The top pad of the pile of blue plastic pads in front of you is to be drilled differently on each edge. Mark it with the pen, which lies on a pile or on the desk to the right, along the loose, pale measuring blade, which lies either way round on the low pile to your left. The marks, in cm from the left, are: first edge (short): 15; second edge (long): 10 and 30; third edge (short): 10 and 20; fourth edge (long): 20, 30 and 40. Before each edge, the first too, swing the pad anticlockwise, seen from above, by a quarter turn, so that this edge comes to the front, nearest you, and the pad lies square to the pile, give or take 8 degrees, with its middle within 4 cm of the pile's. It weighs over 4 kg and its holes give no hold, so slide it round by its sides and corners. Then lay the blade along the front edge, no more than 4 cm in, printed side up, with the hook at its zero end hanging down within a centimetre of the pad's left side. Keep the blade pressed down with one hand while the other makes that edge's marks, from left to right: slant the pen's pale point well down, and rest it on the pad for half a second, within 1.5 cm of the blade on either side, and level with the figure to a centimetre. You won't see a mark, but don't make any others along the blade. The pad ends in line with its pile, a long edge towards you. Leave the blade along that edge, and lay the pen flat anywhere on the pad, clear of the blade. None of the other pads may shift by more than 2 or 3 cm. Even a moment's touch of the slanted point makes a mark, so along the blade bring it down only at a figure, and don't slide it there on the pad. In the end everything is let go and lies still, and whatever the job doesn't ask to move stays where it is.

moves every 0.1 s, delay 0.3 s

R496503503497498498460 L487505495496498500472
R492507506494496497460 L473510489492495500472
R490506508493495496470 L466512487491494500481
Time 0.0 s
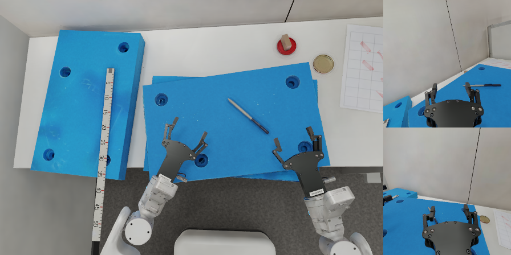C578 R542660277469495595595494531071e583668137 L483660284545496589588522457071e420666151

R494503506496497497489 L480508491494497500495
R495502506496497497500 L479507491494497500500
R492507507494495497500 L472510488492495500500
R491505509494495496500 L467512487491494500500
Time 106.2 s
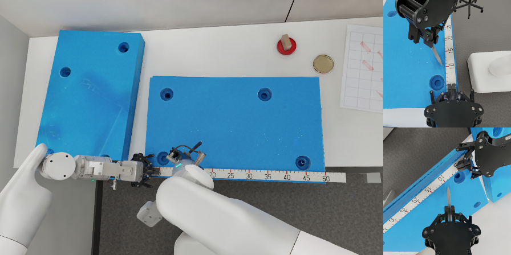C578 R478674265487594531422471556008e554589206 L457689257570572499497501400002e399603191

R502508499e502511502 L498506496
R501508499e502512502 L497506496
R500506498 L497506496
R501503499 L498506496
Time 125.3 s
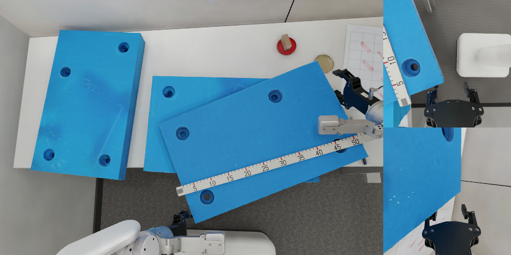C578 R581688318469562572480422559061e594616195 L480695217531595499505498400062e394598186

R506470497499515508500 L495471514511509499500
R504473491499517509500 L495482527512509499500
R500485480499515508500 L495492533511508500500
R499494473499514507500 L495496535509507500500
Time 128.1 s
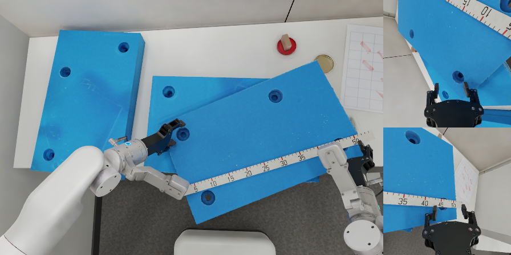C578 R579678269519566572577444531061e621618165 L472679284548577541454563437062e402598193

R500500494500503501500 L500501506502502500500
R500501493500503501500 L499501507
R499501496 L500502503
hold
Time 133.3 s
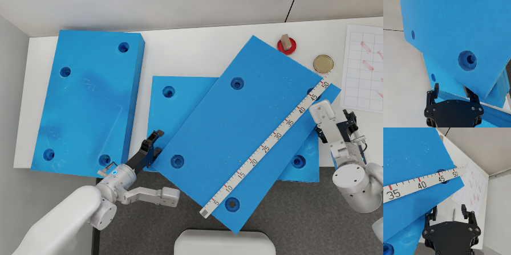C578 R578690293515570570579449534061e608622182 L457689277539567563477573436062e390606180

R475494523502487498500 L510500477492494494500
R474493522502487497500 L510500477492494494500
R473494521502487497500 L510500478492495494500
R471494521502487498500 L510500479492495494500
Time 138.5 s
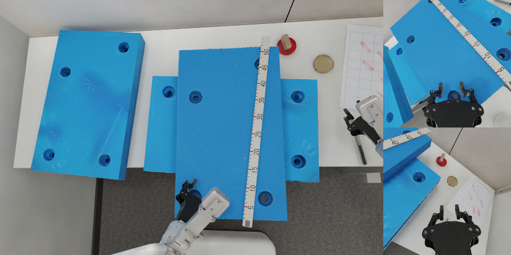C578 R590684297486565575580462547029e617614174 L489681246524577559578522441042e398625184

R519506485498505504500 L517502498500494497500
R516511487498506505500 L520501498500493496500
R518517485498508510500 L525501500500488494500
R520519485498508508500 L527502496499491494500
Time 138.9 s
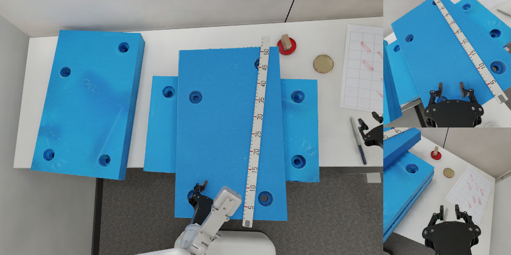C578 R599687290486565575587471541029e621614167 L496681245521576562586517451042e406631188

R514525490498508507500 L524502497499491495500e527501515
R507531494498508508500 L526502498500489495500e530463534
R505534494497507507500 L526500500501491496500
R501529496498506506500 L517496505503493499500
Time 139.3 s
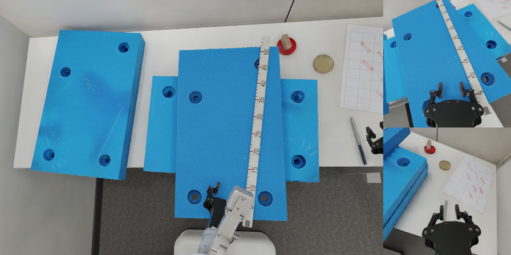C578 R606693285487565575594484530029e622615164 L506682245516574565594509466042e418633193

R499524499499505505500 L513499501501494498500e526466519
R498520499499503504500 L511497502502496499500
R499516499499503503500 L509498502502496499500
R499512500499502503500 L507501500500497499500e516485507
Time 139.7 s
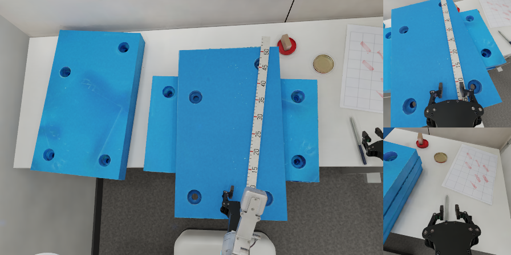C578 R607705284488565575597493522029e620620165 L515682244513573567598503478042e429621203

R499510500500502503500 L505500501500498500500e513484506
R499508500 L504498502501498500500
R499509499499502502500 L505499501501498499500
R499508500 L505501500500497499500e513486504
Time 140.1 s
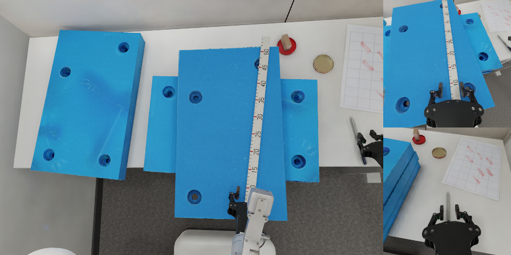C578 R607710284487565575598497519029e618623167 L518682244511573568598502483042e435614206

R499508500500502502500 L505501500e515481505
R499506500 L503497503
R499503499 L500499501
L499501500
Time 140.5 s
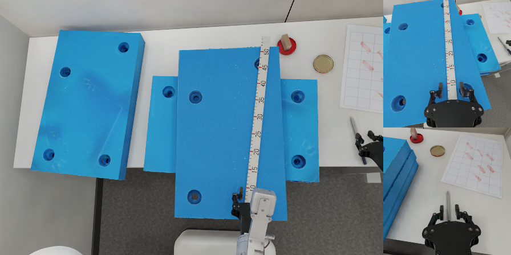C578 R607713284488565575599499517029e617624167 L520682244510573568599500485042e439611207

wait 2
R499513499500502500500 L499512501
R498525499500504500500 L499524501
R496523498 L499521499
R497513498 L500512499e509494501
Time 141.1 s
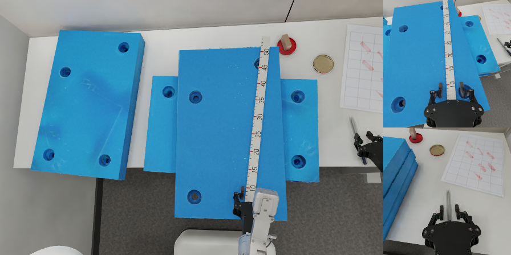C578 R608714284489565575599500515029e616626168 L521683245510572569599500485042e441609208

R500507499 L501506500e509490502
R500507499 L499503502
R500505499 L499503501
R499504498 L499502500
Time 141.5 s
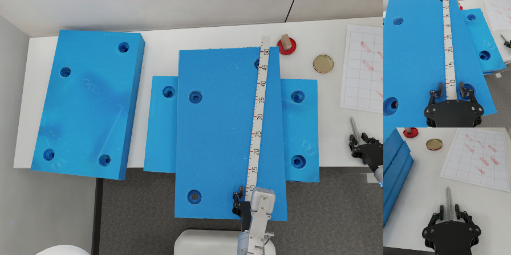C578 R607720284491565575599500513029e614629169 L521689244510573568599500486042e442610208

R499504498499500500471 L499502500500499500460
R499504498499500500471 L499502500500499500460
R499504498499500500484 L500502499500500500471
R500503498499500500493 L500501499500500500477
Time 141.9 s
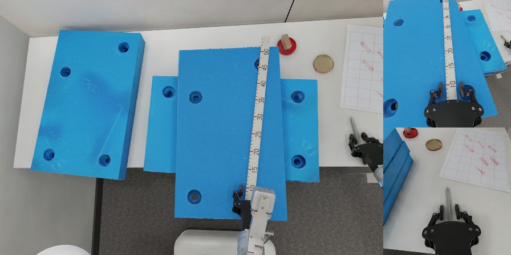C578 R607721284491565576599500513023e613629170 L520689245510572569599500486036e443609208

R500503498499500500493 L499501499500500500477
R500503498499500500493 L500501499500500500477
R500503498
R500503498
R500502498
R500502498
R500496498 L500496500
R500489498 L499490500
R500476500 L500479500
R501465503 L500471501e498478501
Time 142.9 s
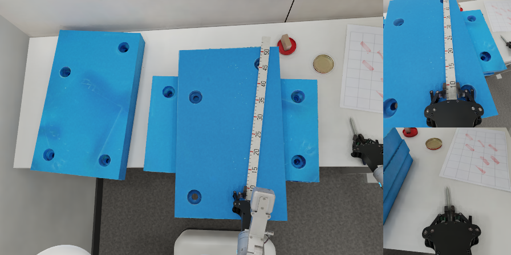C578 R607721284490565575599500513008e614629169 L521689245510572569599500486024e443609208

R502458505 L498479500501505500490e490478500
R502457504 L494490500501510500490
R502470504 L492499500500507500490
R502471503501494496493 L492499500500507500490
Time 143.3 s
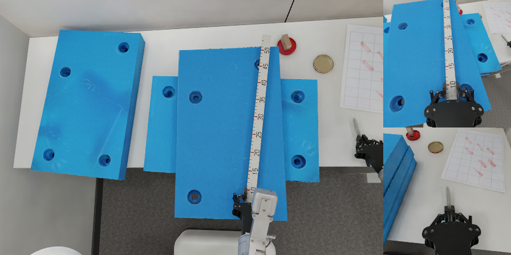C578 R606711283490567574599500513008e618624166 L521681244512572568599500483024e441604208

R500465502500488492493 L493498497500510500490
R502467505501492494493 L492498499501507500490
R502468504501492494493 L492499499501508500490
R499465501499488491493 L492499497500511501490e483486495
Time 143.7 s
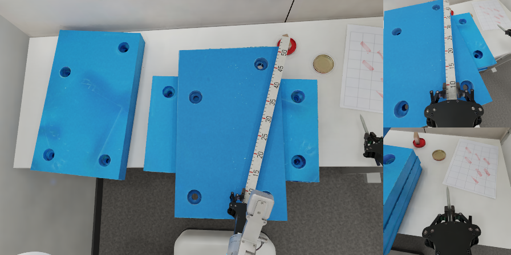C578 R606702283488568573598496519008e621619164 L518681243520573566596500472024e434600207

R501468504501492494493 L491498499500507501490e487487496
R500467505501491494493 L492497500501507500490
R500465501499488492493 L492499498501510500490
R501467504501492494493 L492499499500507501490
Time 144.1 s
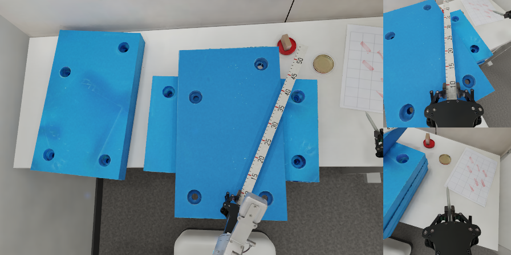C578 R607688283485570570593486534008e623612162 L515681242528572563591500459024e427596205

R499468503501491493493 L492499499500508500490
R495467498499486491493 L491498497500511500490
R492462499500485490493 L487499498500512501490
R490464497500486490493 L489498498501512500490
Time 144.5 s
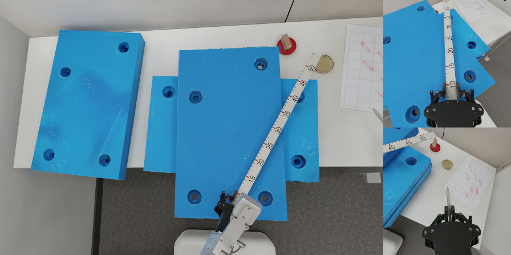C578 R607679283483573566586478546008e624608162 L513681240536572559586500448024e421593203

R485469493500486490493 L488499498501512500490
R483473491500485490493 L488499497500512500490e476499486
R479478488500485490493 L487498498500511500490e476502486
R477481487500485490493 L489499498500511500490
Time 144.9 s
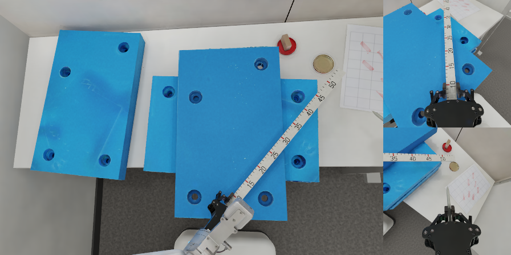C578 R603667280481578560570468564008e624604162 L510682238546572552574500433024e413590199

R473487483499485490493 L489500498500512500490
R471490482499485490493 L488499499500512500490
R481493489500491495493 L491499501500506501490e487506491
R482495489500492495493 L492498502501505501490e487509491
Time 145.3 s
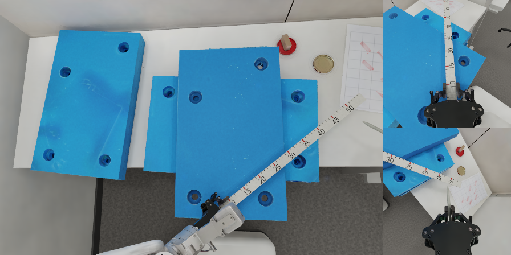C578 R595660274481582553549461578008e625600161 L506682236556572541560500420024e405590194

R476498483499489492493 L493498498500509499490
R477498486500490494493 L493499500500507500490
R477497486500490494493 L492499501501507500490
R473498482499488491493 L492499498500510500490e490505492
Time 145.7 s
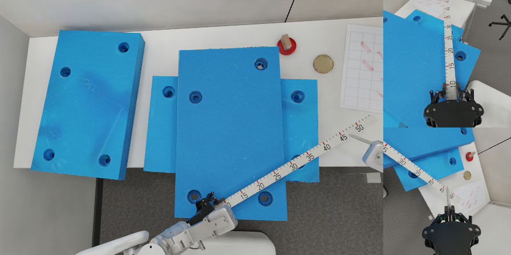C578 R586659268483585549532458585008e625599160 L503682235560572533548500412024e400591191

R477497486499490494493 L492499501500506500490e491507492
R477497486499489494493 L493499501500506499490
R474498483499487492493 L492499498500510500490
R476498487500490494493 L492499501501506500490
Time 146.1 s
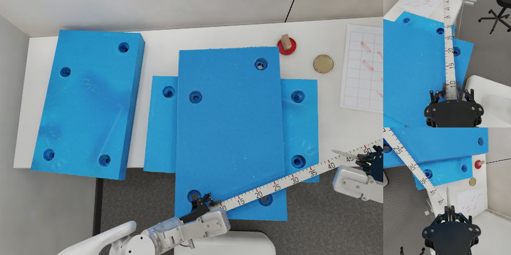C578 R576659261485588545515457589008e624598161 L500682234564573525537500407024e397591188

R477498486500490494493 L493498501501507500490e495504495
R473498481499488491493 L492499498500510500490e495506495
R477497486499490493493 L493499501500506500490
R476497487500489494493 L494498500500507500490
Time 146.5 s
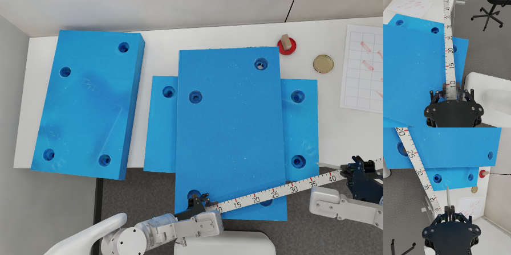C578 R568659255487590541498458591008e623596163 L497682232567572517525500403024e396591187

R473498483499487492493 L493498498500510499490
R477499485499490494493 L493499501501507500490
R478498487500491494493 L494500501501506500490
R478499485499490493493 L496500499501508500490e499506500
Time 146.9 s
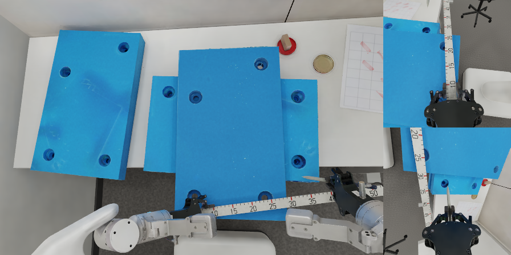C578 R558659249491592537480462590008e621594167 L495682231569572508512499401024e395592186

R477498486499489493493e488482514 L495501500500507500490e499507500
R487498493500494496493e492482508 L498500501
R489495496501495497493 L499502502
R489496494501494497493 L500504501
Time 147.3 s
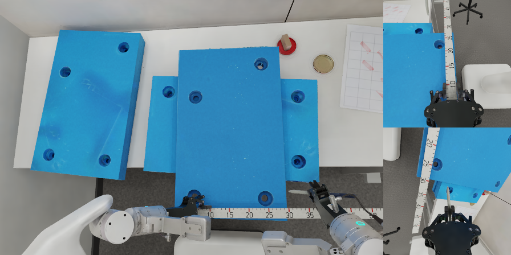C578 R549660242495594534465466587008e618592173 L492682230569573500500500400024e395593186

R488498493500494497493 L500504501
R491499494500496497493e492485506 L500504501
R492499495500496497493e492483504 L500503500
R494496497501496497493 L499503500
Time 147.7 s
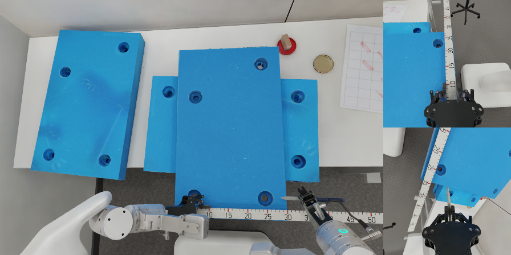C578 R544659239497594533456469584008e615586176 L492684230569572499499499400024e395594187

R493497497501496498493 L500503501
R493499496500496498493 L500503501
R494499496500497498493e493487503 L500502500
R496499498e495488501 L499501501
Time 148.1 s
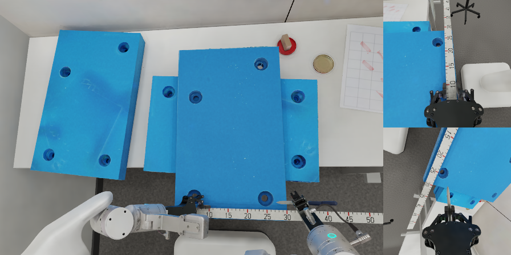C578 R542659237499594533451471582008e612582178 L491685230569572499499499400024e395595187

R499497501
hold
hold
hold
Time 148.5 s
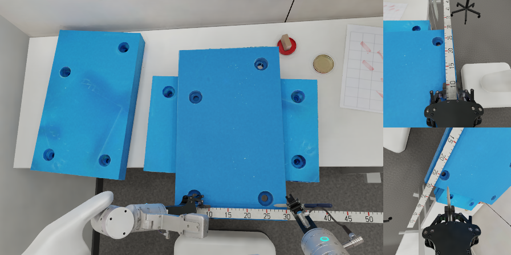C578 R540659236500594533449472581008e610579179 L491686230569572499499499400024e395595187

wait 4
L501504500
L502508500
L502508500
L500507500
Re498492499 L500504500
Re498492499 L500502500
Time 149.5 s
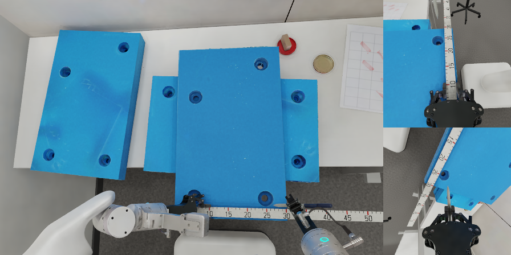C578 R540659236500594533449472581008e610579179 L492688230569572499499500400024e396596188

R500498501 L500500500501500500514
L500500500501499500512
L500500499500499500510
hold
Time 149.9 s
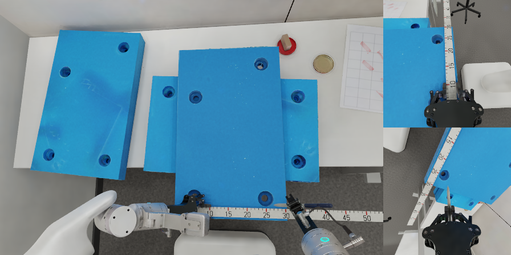C578 R540659237500594533449471581008e610577179 L492689230569572499499500400025e396597188

hold
hold
hold
R489503501500497500493 L500494500
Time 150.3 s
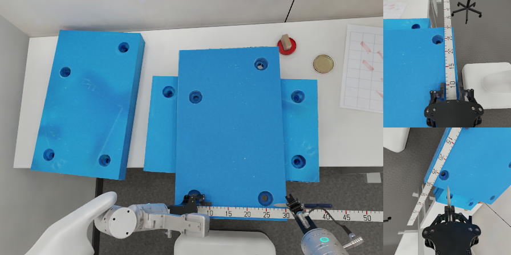C578 R540659236500594533449471581008e609577180 L492689230569572500500500400035e396597187

R478507502500494500493 L500487500
R472510502500492500493 L488490501
R472510502499492500493 L476496502
R472510501499492500493 L470500502
R472509502500492500493 L470500503e486506483
R471510502500492500493e479498515 L482503503500500500472e491508490
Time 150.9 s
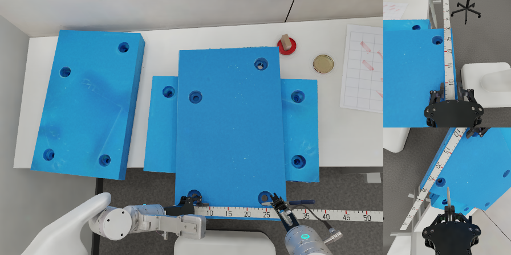C578 R530662237497594533441472576008e604577185 L487686229569572499499500400035e393596185

R471510502500492500493e478499515 L495507502500500500472
R473510501500492500493 L501508500500501500482
R473510502499492500493 L501507500
R474509502499493500493 L499505500
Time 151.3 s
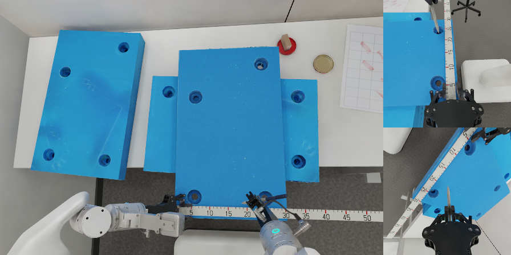C578 R520665238493594533434471569008e597577191 L479687230569572499500500400017e389597180

R478507502500494500493 L499504499
R482506501500495500493 L499504499
R489503500 L499503499
R491503500500498500493 L498504499
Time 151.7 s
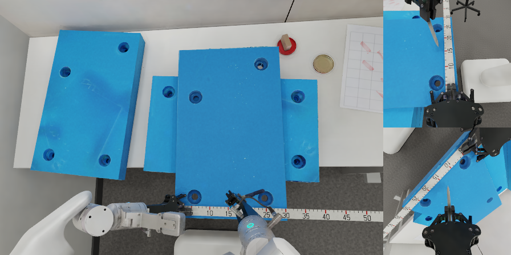C578 R509668239490595531426472561008e589578196 L479689230569572499499500400004e390598181

R491503501500497500493 L498504499
R491503501 L497504499
R492502501500498501493 L497505498
R492502501 L497505498
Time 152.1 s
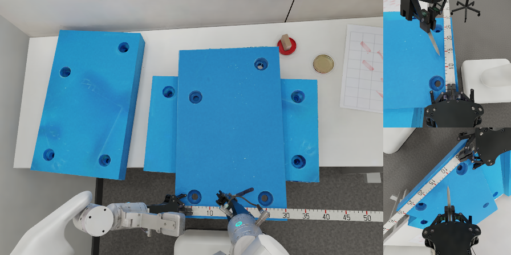C578 R505670239489595530424472558008e585579198 L480689230570572499499500400003e390598181

R492503501500498500493 L497506498
R491503501 L497506498
R495502501500498500493 L497506498
R498500500 L496506498
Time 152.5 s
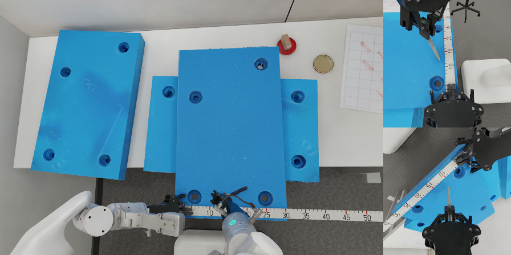C578 R502671240488595530422472556008e583580199 L480689230570571499499500400003e390598181

L496506498
L497506498
L497506498
L496506498
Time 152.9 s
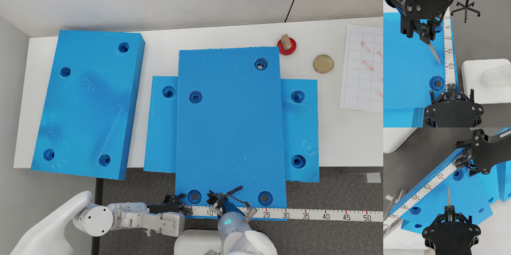C578 R501671240487595530421472555008e582580200 L480689230570571499499500400003e390599181

L496506498
L497506498
L497506498
L496506498
L496506498
L497506498
L497506498
L496506498
R500506499 L496506498
R501510498 L497506498
R502512496 L497506498
R501510496500501500493 L496506498
R501506497 L496506498
R501506498 L497506498
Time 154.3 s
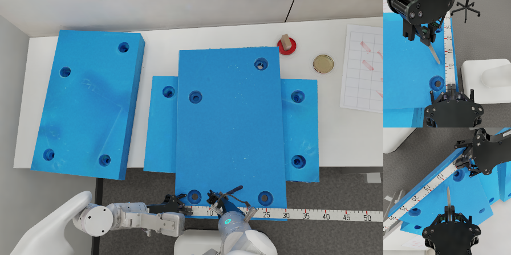C578 R501674240487594530421471555008e582581200 L480689230570571499499500400003e390599181

R501507499 L497506498
R501508499 L496506498
R500508499 L496506498
R500505499 L497506498
